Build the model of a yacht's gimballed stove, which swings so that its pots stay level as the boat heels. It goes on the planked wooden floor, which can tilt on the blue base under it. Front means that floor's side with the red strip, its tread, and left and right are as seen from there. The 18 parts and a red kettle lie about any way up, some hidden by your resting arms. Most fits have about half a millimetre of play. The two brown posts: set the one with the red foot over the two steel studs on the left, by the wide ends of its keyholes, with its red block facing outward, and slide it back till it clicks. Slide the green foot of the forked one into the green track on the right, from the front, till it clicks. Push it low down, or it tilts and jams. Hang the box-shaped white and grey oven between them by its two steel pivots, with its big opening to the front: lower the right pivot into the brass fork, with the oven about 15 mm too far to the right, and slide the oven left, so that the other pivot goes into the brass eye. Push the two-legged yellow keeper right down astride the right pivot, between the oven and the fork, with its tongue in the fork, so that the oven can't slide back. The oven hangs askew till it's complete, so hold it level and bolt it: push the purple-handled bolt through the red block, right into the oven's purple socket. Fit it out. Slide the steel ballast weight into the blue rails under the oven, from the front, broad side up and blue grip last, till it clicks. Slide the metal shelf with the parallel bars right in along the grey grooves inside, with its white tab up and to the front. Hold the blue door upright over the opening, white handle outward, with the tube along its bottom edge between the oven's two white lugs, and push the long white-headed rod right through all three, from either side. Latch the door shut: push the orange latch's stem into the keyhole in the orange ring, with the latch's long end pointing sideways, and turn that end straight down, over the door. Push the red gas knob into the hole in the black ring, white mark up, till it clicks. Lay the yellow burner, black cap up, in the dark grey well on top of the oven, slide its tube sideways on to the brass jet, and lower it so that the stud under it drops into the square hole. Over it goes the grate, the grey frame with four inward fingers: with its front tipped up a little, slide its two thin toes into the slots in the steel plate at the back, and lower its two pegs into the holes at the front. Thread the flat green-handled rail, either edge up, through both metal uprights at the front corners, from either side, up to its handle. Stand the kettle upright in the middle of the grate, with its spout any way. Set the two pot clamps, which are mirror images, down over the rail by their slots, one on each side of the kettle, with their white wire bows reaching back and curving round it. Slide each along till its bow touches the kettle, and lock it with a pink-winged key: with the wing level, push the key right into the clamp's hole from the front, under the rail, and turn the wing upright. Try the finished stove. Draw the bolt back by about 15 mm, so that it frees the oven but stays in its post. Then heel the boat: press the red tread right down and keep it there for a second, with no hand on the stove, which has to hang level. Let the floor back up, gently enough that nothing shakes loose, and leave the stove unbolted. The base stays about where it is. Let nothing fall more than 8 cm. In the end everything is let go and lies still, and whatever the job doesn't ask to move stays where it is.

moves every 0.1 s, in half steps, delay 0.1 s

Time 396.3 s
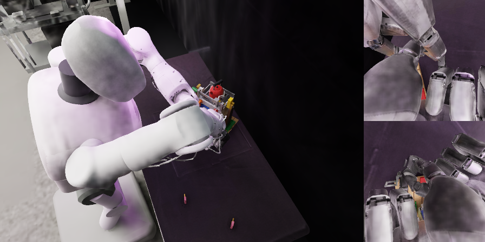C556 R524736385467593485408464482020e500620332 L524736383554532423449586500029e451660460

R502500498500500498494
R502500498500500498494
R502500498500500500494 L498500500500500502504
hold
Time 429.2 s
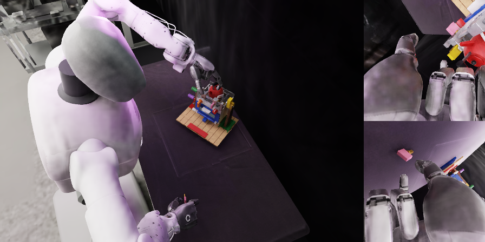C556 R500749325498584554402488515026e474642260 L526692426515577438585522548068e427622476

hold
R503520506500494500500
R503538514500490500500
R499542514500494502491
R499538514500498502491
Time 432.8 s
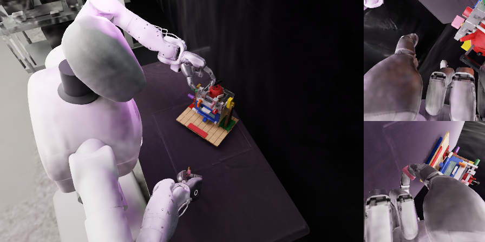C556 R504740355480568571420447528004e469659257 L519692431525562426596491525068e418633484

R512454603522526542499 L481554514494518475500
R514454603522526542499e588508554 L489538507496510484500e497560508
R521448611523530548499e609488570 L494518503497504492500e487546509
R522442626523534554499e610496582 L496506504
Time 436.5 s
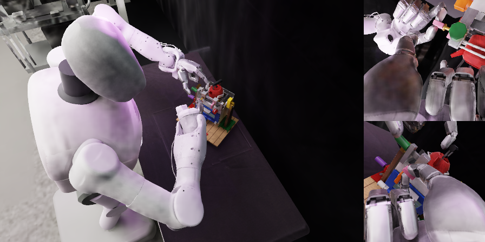C556 R517712427502501600514401501004e497686301 L515701434527554420596475515068e415651487

R503500506e510482503
R502500504e512478503
R506500503
R504500504
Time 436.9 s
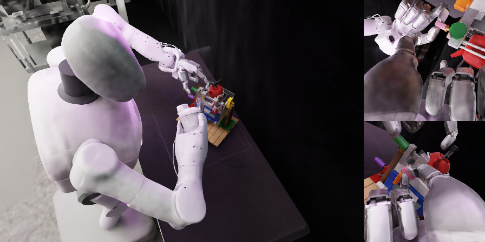C556 R517712428502501600515401501004e499684302 L515701434527554420596475515068e415651487

hold
hold
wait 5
R502500504
R503502506502500498499
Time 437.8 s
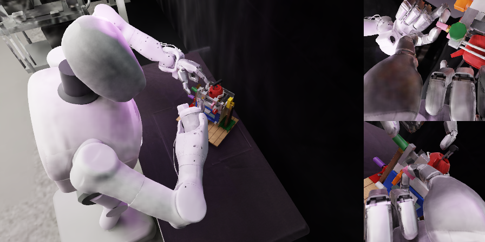C556 R518712428502501600515401501004e499684302 L515701434527554420596475515068e415651487

R503502506
R502502504
R502500504
R505500506502500498499e509486505
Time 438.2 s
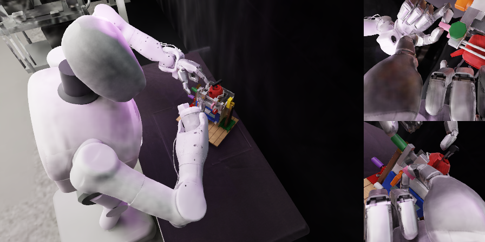C556 R518713429502501600514401500004e499684303 L515701434527554420596475515068e415651487

R505500506e509484505
R504500504
hold
hold
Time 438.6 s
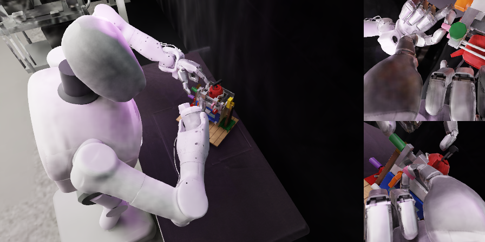C556 R519713430502500600513401500004e500682304 L515701434527554420596475515068e415651487

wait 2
R502500502502504500499
R503500506502506500499
R503500506
hold
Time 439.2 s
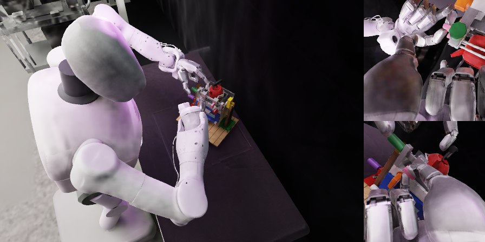C556 R519713431504499600512401498004e500683305 L515701434527554420596475515068e415651487

hold
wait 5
R504500498498504500499
R506500495496506500499
R506500495494506501499
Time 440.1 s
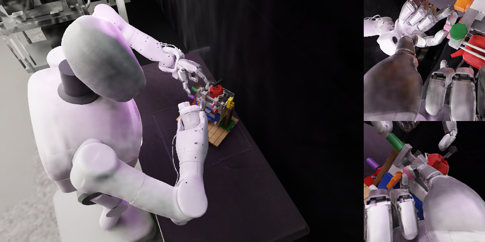C556 R520713431506500600513401499004e500683305 L515701434527554420596475515068e415651487

R504500498489504493499
R502500498486502483499e517470512
R502500500484500479499e519462514
R502500500484500479499
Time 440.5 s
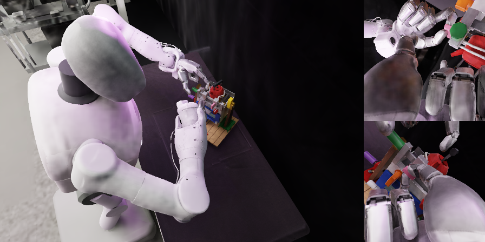C556 R520713430509507599505400507004e502679307 L515701434527554420596475515068e415651487

R502500500484500479499
R502500500484500479499
R502498500484500479499
R500500500484500479499
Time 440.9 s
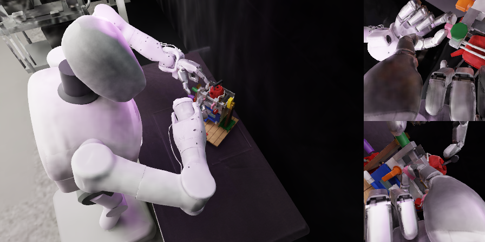C556 R520713430511518598491402519004e506668312 L515701434527554420596475515068e415651487

R500500500484498477499
R500498500484498479499e506420546
R500498500484500479499e501422548
R502498500484500479499
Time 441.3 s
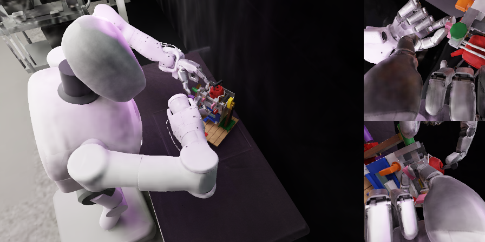C556 R520713430514528595476408530004e509652321 L515701434527554420596475515068e415651487

R500500500484500479499
R500500500484500479499e485436554
R500500500484498479499e481436556
R500498502484498479499
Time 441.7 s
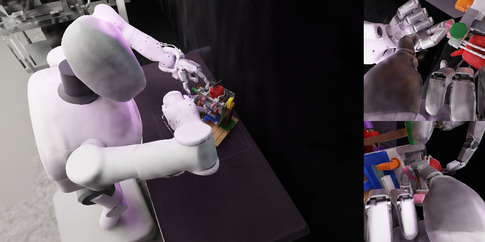C556 R520713430519537591463417541004e507640331 L515701434527554420596475515068e415651487

R500500502491500489499
Re493486513
Re497488506
hold
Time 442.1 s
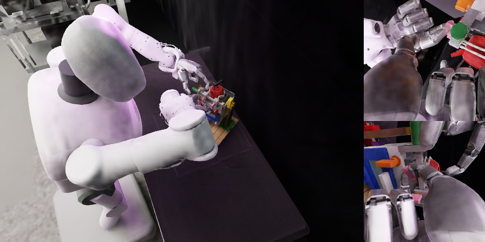C556 R520713430521540589457422545004e505635336 L515701434527554420596475515068e415651487

hold
hold
R498500496500500500530
R493502495500500500530
R491496485500500500519e489468509
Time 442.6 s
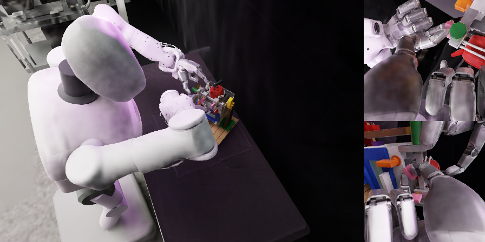C556 R520713430521540589457422545018e504633337 L515701434527554420596475515068e415651487

R488492475e483450508
R492486475
R494488475
R497492486
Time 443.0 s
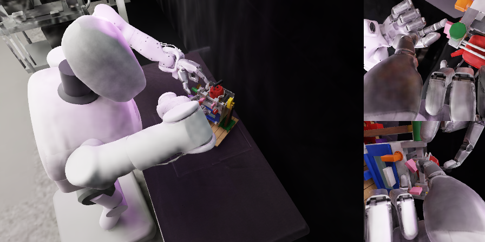C556 R518711425521540589457422545028e502626337 L515701434527554420596475515068e415651487

R500496496
hold
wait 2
R494500499501502510500 L500470500
R489498495504502520500 L500440500
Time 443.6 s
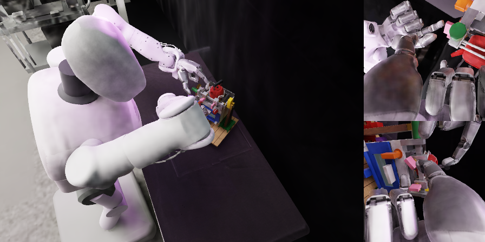C556 R518711424521540589459421546028e500622337 L515700434527554420596475515068e415650487

R481494492508504539500e490468477 L502428502
R473492487511508555500e489464465 L502430502
R470488485512508557500 L500458500
R470490485512508557500 L500488500e490510503
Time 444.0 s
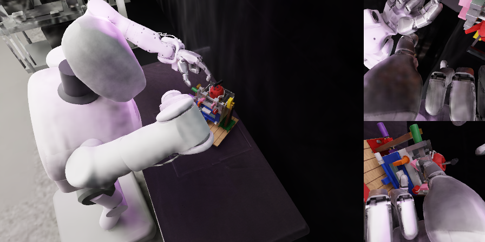C556 R512710421510540591493409541028e499619329 L515687434527554420596474515068e411646488

R471490487512510557500 Le492516503
R471490487512510559500
R471492487512508559496
R472492485512508557500
